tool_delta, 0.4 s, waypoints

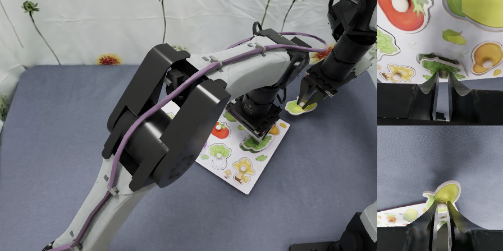R 308 528 381, 0 100 0, 56 0 -83, 13. L 182 549 291, 2 100 3, 73 -4 68, 13. Camera 584, 3 86 50, 100 -4 0

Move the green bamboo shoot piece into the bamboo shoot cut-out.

R500500500500500500487 L502496501503501499487
